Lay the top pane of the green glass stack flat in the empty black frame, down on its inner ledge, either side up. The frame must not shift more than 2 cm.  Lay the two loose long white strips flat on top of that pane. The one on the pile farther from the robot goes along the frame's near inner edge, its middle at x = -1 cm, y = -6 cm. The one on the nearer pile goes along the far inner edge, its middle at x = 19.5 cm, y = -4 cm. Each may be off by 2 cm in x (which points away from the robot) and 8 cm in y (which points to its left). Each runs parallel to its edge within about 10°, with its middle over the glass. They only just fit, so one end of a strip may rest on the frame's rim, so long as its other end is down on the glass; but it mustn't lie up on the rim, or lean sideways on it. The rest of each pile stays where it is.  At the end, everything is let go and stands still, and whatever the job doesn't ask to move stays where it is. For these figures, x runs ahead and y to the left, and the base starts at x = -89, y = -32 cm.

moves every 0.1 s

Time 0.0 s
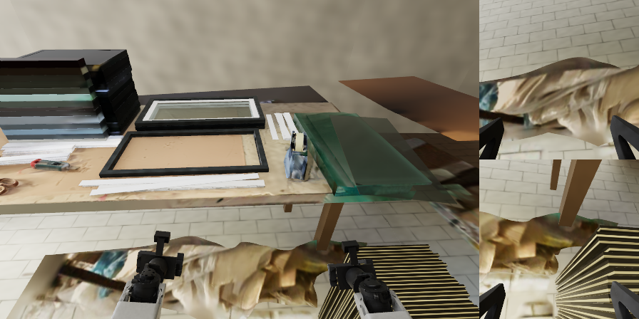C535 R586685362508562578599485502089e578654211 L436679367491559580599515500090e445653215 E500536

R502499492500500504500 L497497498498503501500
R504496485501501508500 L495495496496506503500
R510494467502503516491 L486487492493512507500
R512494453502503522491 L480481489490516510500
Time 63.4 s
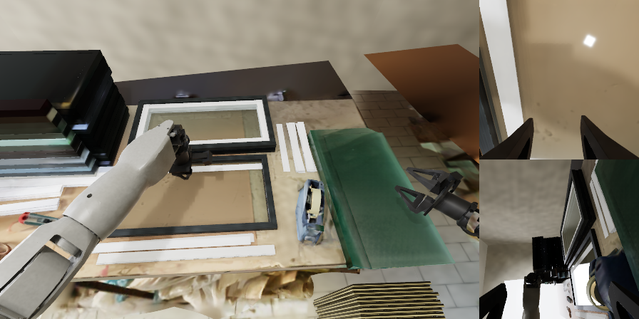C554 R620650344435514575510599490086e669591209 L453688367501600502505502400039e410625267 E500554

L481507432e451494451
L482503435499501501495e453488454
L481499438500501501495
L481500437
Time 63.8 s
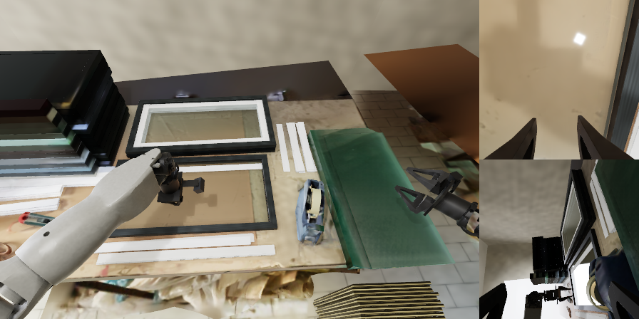C554 R621650344435514575510599490086e669591209 L449689342501600501504501400034e394622249 E500554

L483505434
L484506434
L484505436
L487508448500501501500
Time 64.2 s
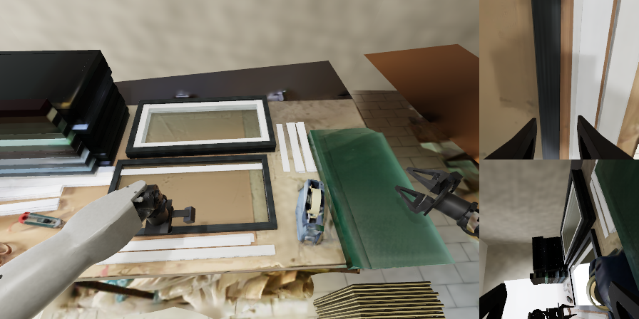C554 R621650344435514575510599490086e669591209 L444691319501600501504501400034e383618232 E500554

L488513458
L493517474
L496519489e506508489
L499513500e509510494
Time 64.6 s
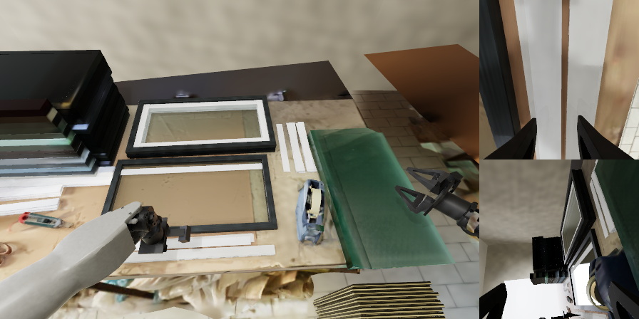C554 R621650344435514575510599490086e669591209 L441697310500600501504501400034e380616224 E500554

L501509501
L501505499
hold
hold
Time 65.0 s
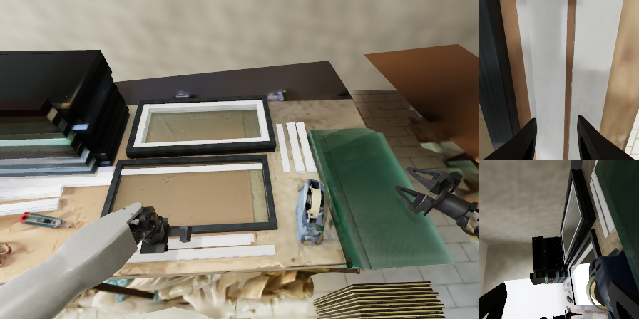C554 R621650344435514575510599490086e669591209 L442699310500600501504501400034e382618224 E500554

hold
L500501501
L500502502
L500504503
L500505504
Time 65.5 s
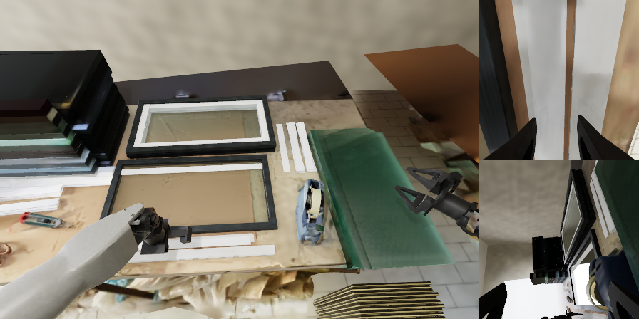C554 R621650344435514575510599490086e669591209 L441701310500600500504500400034e382619224 E500554

L500503503
L500501504
L500501504
L500501503e505505499
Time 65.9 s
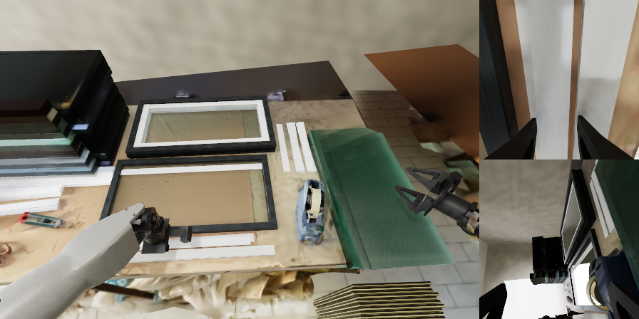C554 R621650344435514575510599490086e669591209 L441703312500600501504501400034e383620224 E500554

L501499502e504504498
L502499500
hold
L500499498
hold
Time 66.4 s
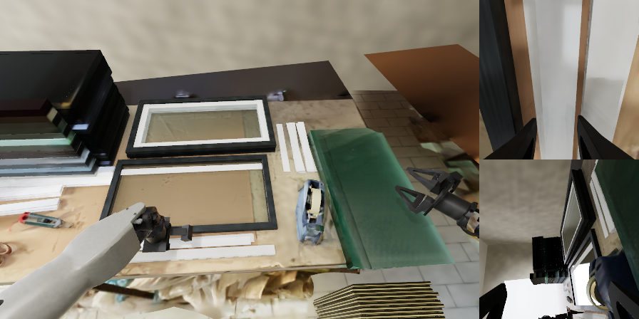C554 R621650344435514575510599490086e669591209 L442702312500600501504501400034e384621224 E500554

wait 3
L499499500
L499500501
hold
L500501501
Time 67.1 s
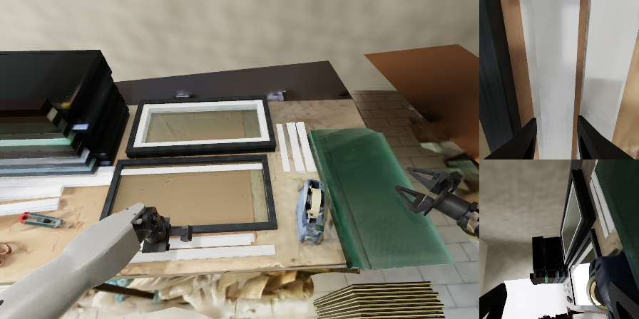C554 R621650344435514575510599490086e669591209 L441703312500600501504501400034e384621224 E500554

L500501502
L500501502
L500501502
L500502501
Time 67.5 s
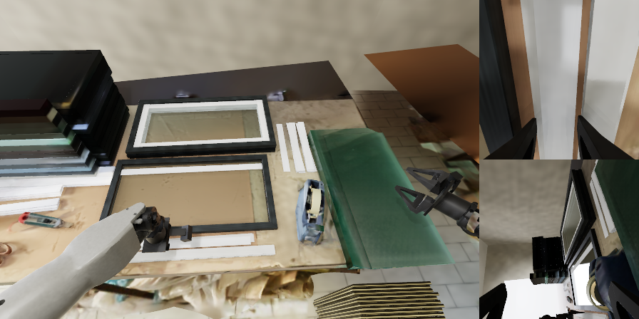C554 R621650344435514575510599490086e669591209 L441703312500600501504501400034e385621224 E500554

Le504504498
Le504503498
L502500500
hold
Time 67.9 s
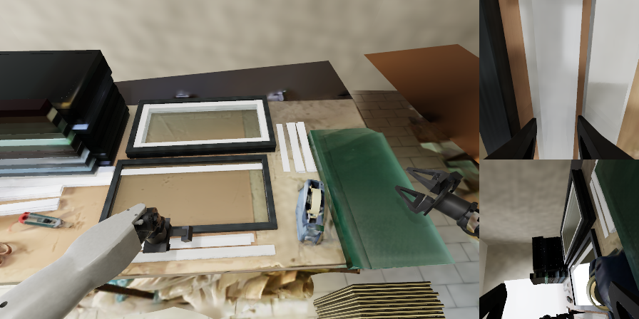C554 R621650344435514575510599490086e669591209 L441704312500600501504501400034e386622223 E500554

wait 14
L500499500500500500495
L500499499500500500495
L500499499500500500491
L500499499500500500494
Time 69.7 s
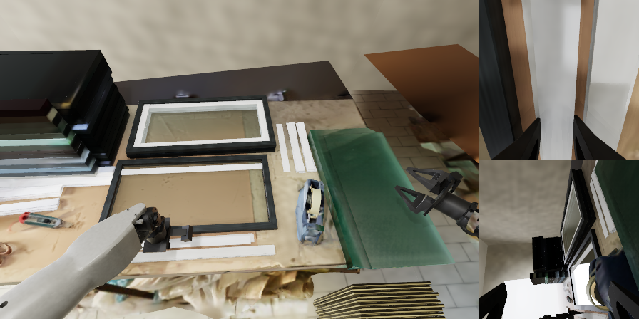C554 R621650344435514575510599490086e669591209 L441704313500600501504501400027e386622223 E500554

L500499499500500500495
hold
hold
L500499499500500500506
hold
L500504499
L500505499
L500503499
L500502499
L500501499
hold
L500500500
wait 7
L500498500
L500496500
L500488500
L500480501
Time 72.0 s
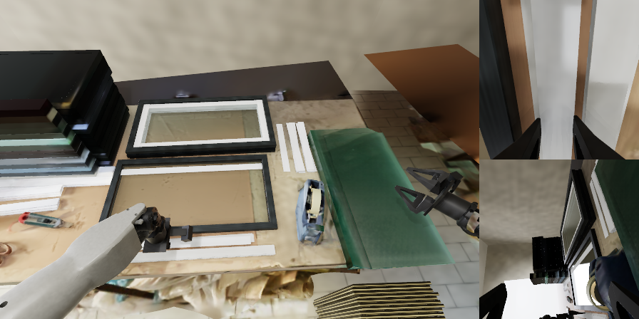C554 R621650344435514575510599490086e669591209 L442704312500600501504501400026e386622223 E500554

L505472509500500501500
L507467520501500503500
L513471534502500503500
L517478540502500502500e518511531
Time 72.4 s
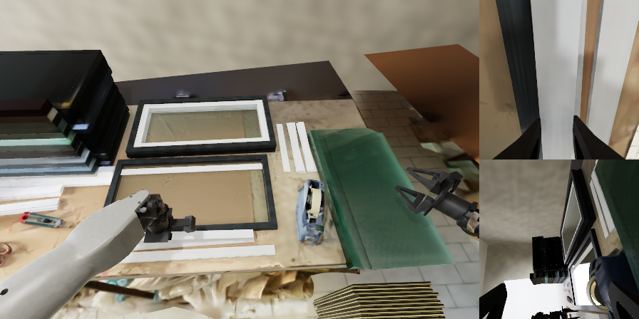C554 R621650344435514575510599490086e669591209 L444694318496600499503499400026e386622230 E500554

L519486535e520513527
L518494529
L515501522500501500500
L510501521
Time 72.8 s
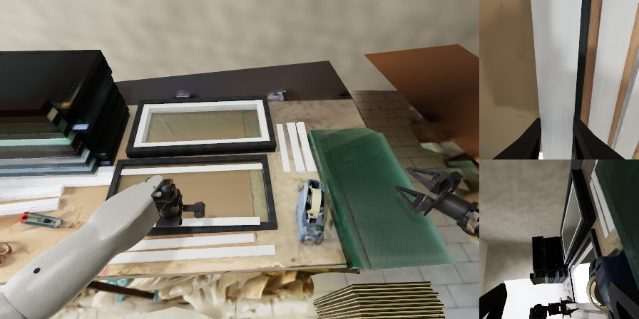C554 R621650344435514575510599490086e669591209 L450694328496600499503499400026e393626238 E500554

L510499518
L508497516
L506497511
L505498508
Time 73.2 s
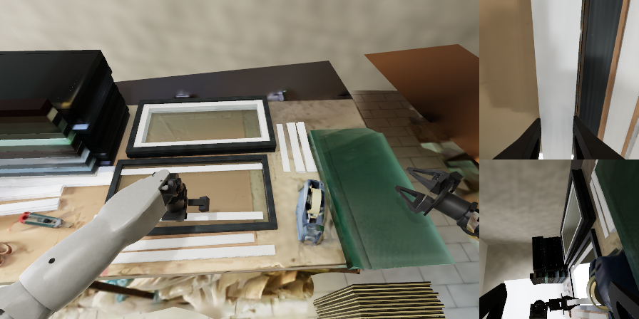C554 R621650344435514575510599490086e669591209 L453695332496600500503500400026e397628242 E500554

L504498508
L505498509
L505497509
L505497509
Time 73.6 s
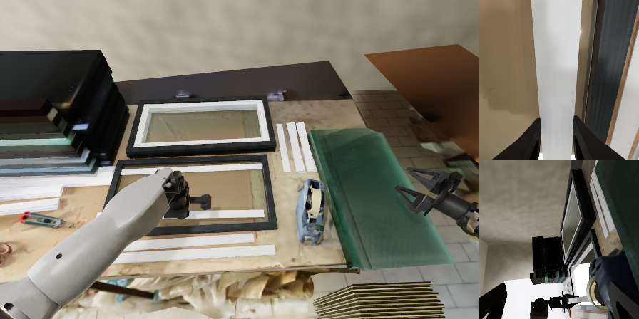C554 R621650344435514575510599490086e669591209 L454696335496600500503500400026e399629244 E500554

L503497507
L502497504
L501496502
L501496502
L501496502
L501496502
L501496502
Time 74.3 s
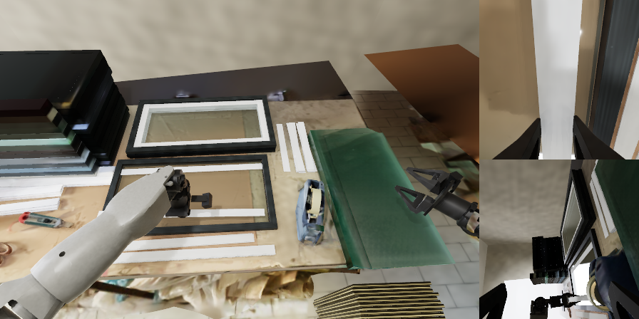C554 R621650344435514575510599490086e669591209 L454696336496600500503500400026e400629245 E500554

L500497501
L500498500
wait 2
L501501499
L503504498500499500500
L506507497
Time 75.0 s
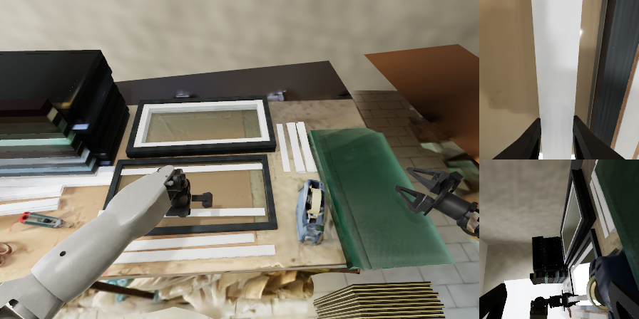C554 R621650344435514575510599490086e669591209 L455696336496600500503500400026e400630245 E500554

L509509495500498500500
L506507496
L506505497
L506502500
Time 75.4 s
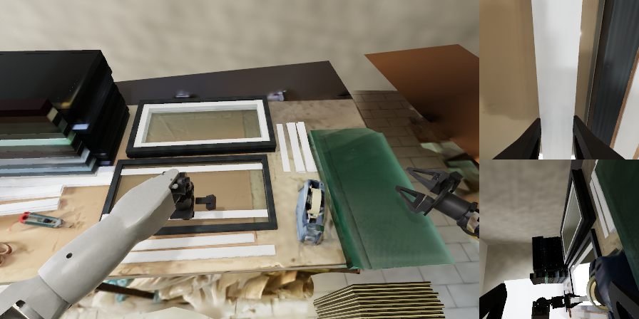C554 R621650344435514575510599490086e669591209 L457698335496600500505500400026e402631245 E500554

L505501500
L505502500
L504503500501500499500
L502506500501500497500
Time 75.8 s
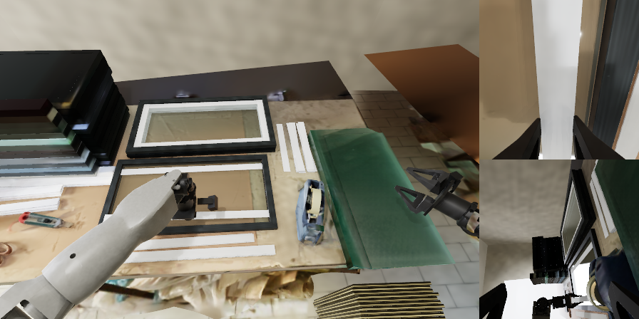C554 R621650344435514575510599490086e669591209 L459699335496600500505500400026e403632245 E500554

L502507500501500496500
L502506498500500497514
L502502499
L501500500500500499508
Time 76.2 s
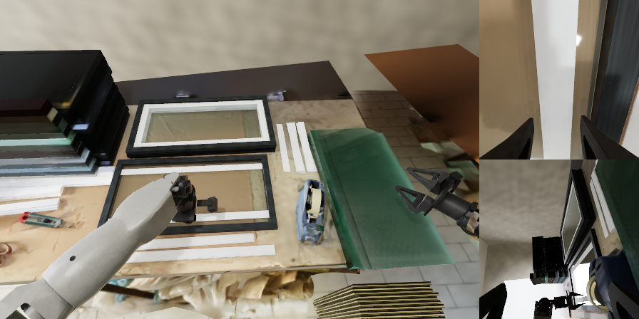C554 R620650344435514575510599490086e669591209 L459702335499600500505500400039e403633243 E500554

hold
hold
hold
hold
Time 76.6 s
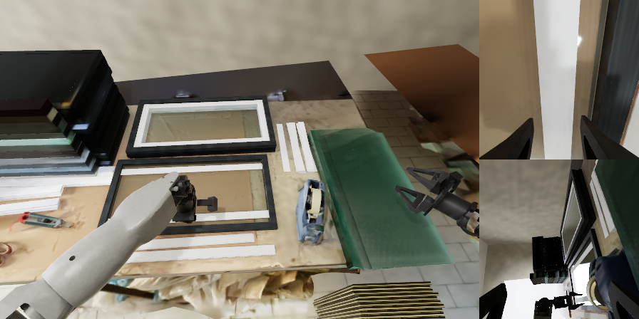C554 R620650344435514575510599490086e669591209 L459701335500600500505500400039e403632243 E500554

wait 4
L501492500
L501485500
L497471499
L494460499
L482455493501499501506
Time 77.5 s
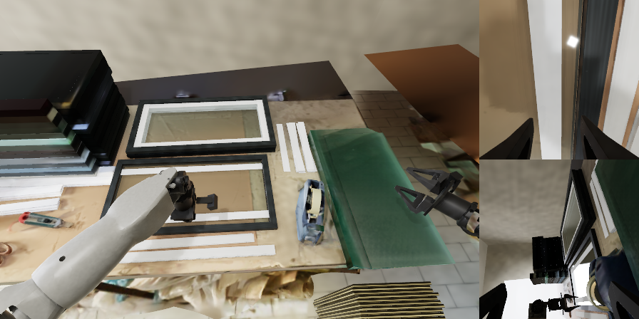C554 R621650344435514575510599490086e669591209 L460691333501600500504500400040e399629243 E500554

L473457484501499501506
L463462471500500502511
L458469461499500502508
L457470457498500502513e452454467
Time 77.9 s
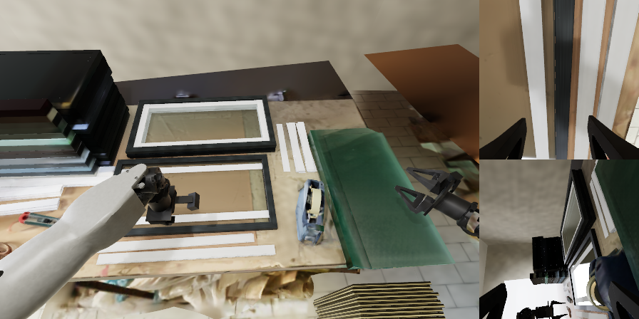C554 R621650344435514575510599490086e669591209 L447676324501600501505501400053e385618235 E500554

L456468458499500502509e452447466
L456465460500500502512e454441466
L453462459500500502508e455433463
L461471462499500502507e463439469
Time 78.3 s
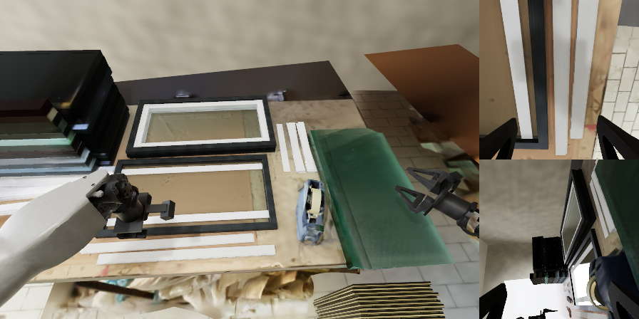C554 R621650344435514575510599490086e669591209 L436666314501600502505502400067e372604226 E500554

L469478466e471447475
L481487477e482465485
L490495486e491481493
L497500494
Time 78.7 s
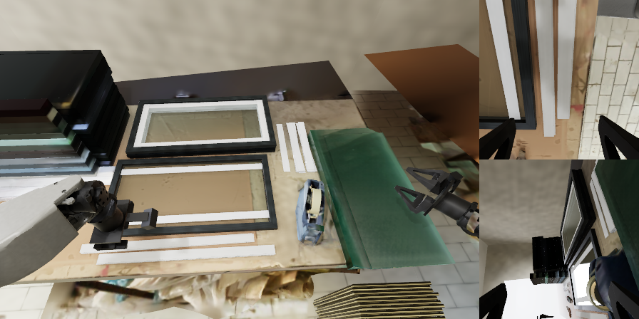C554 R621650344435514575510599490086e669591209 L428660306499600501506501400069e365591219 E500554

hold
hold
hold
hold
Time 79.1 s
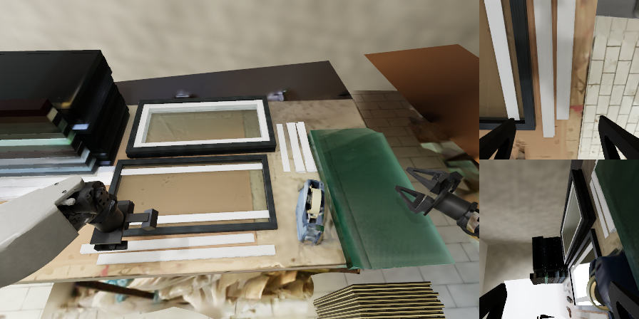C554 R621650344435514575510599490086e669591209 L428661306499600500505500400069e365591219 E500554

hold
hold
hold
hold
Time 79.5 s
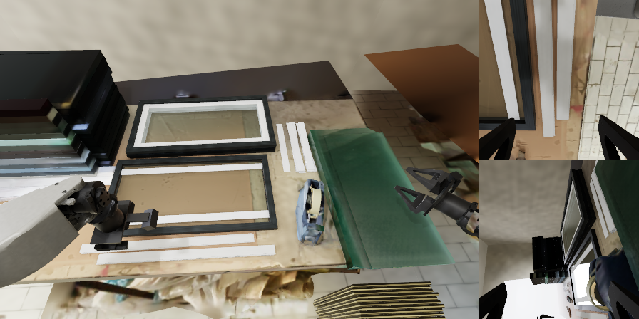C554 R621650344435514575510599490086e669591209 L428661306499600500505500400069e365591219 E500554

hold
hold
hold
hold
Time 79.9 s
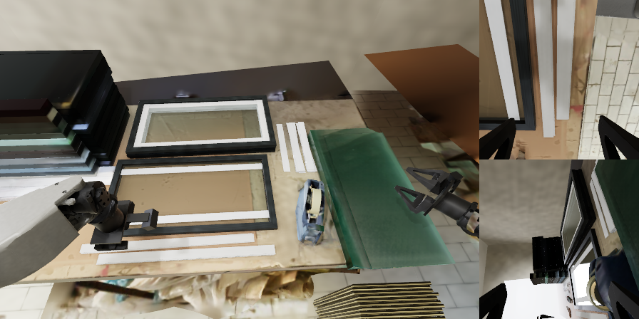C554 R621650344435514575510599490086e669591209 L428661306499600500505500400069e365591219 E500554

done
